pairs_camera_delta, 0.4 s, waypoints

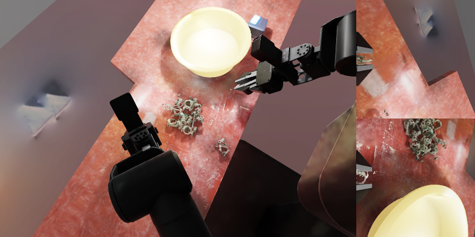R 189 -99 746, -59 17 78, 21 -91 36, 18. L -117 34 688, -31 -20 93, 86 -47 19, 17. Camera 711, 0 -37 -93

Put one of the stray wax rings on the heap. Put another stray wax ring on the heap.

R: position x=-57 y=+30 z=-11 rotation rx=-0.1 ry=-2.5 rz=-5.7 grip=-18 | L: position x=+37 y=-39 z=+20 rotation rx=+0.3 ry=+1.2 rz=+2.6 grip=-17
